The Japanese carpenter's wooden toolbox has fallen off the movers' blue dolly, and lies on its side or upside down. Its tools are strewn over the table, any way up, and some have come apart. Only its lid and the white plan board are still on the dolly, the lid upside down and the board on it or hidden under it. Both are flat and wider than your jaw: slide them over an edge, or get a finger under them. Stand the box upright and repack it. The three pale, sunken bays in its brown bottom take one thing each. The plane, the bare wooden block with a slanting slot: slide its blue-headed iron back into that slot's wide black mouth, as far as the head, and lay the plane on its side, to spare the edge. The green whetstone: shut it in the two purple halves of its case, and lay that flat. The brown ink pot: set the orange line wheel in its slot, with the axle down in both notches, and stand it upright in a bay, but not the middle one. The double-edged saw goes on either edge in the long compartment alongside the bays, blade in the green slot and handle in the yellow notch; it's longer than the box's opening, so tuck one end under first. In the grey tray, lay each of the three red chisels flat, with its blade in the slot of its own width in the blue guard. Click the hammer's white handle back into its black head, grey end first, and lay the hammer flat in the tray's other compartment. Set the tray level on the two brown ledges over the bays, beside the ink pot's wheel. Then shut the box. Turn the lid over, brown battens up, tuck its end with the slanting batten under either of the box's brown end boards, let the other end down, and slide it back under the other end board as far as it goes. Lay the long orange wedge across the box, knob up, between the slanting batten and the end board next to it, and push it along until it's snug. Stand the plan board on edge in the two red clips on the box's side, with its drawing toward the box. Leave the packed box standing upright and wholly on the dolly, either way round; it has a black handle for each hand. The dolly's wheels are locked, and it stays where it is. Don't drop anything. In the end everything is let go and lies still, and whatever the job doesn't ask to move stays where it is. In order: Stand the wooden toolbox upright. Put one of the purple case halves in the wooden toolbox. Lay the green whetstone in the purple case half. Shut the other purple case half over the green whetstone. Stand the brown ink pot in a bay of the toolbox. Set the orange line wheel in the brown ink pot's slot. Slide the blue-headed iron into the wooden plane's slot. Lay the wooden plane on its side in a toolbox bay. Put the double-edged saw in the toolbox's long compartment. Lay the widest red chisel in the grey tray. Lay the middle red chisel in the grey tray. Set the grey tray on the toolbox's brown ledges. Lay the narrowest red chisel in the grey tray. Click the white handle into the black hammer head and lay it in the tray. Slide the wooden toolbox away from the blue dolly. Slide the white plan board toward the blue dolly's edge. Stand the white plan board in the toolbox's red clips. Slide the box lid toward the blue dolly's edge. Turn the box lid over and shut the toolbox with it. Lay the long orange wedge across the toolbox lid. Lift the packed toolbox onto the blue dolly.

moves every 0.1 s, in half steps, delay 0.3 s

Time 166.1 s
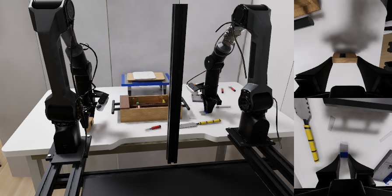C524 R565618475500600498477502597020 L438614443501600502492502400068

R442422515532462500490 L575440526503492468490
R441422518535460501490 L578440527502492467490
R439420519535462501490 L580440526502494464490
R439418519535462501490 L580440526502494464490
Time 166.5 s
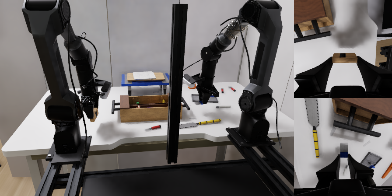C524 R558606476499599511462489592020 L444605447511599503496504400068

R437418518535462501490 L582438526502494464490
R438418517535462501490 L582436526502494464490
R438418517533462502490 L582436526502494464490
R438416517534462503490 L582438526502494464490
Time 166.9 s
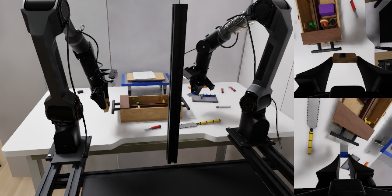C524 R548595478494596528442474577020 L456597452529595506503506400068

R438414517536462502490 L581440525501494465490
R437414516538460501490 L581440525501494465490
R434412518539458503490 L581440525501494465490
R434410518537458504490 L581438527502494464490
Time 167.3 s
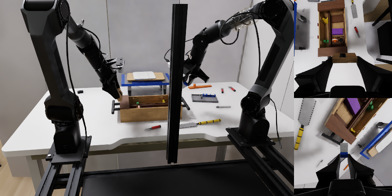C524 R539585480487590541428463558020 L469587457546588511509507401068

R433408516537458504490 L581438527502494464490
R433406516537458504490 L581438527502494464490
R432406514539458503490 L581436527502492464490
R432408514539458503490 L578436531504492463490
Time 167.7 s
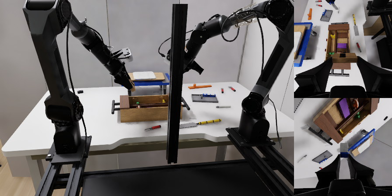C524 R529574482477582553417455533020 L481579462561578514515506401068

R435410512537460504490 L576436532505492465490
R437412511535462505490 L574438531506492466490
R450432501528470505490 L555450523504494475490
R463454496519480505490 L537464516503496482490
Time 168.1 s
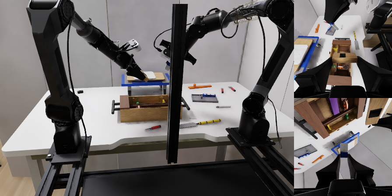C524 R519563484464572560413451505020 L493570467575564517521503402068

R473470490512488505490 L525474511503498489490
R478474490511492503490 L521478509502498492490
R479476491509492504490 L520478507502498492490
R481476490509494504490 L520476507502498492490
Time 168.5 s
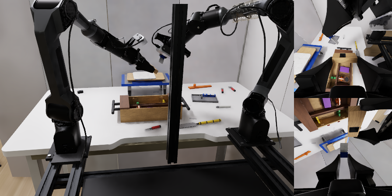C524 R512556484454564562414451487020 L501565471581554521525501403068

R485480495506494503490 L515480505503500494490
R489482497505496504490 L511484503503500494490
R493482500 L507486500
R493484500 L507488500
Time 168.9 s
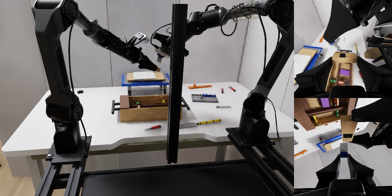C524 R510555482452562562414452482020 L504563472583552522526500403068

R493484500 L506490499
R493484500 L503492498
R493484500 L503492498
R496488500 L503492498
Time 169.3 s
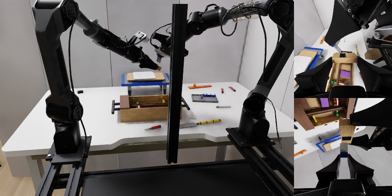C524 R509554482451562562414452481020 L504562472583550523526501403068

R497490499 L502494499
R500494500 L502494499
R500496500 L500494500
L500496500
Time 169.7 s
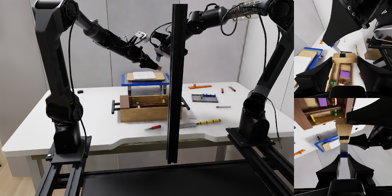C524 R508553482450561562415451480020 L505562472584550523526501403068

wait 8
R499502503
R499502503497498499490
R497504502496496498490
R494508501495494496490
R497510502495498499490
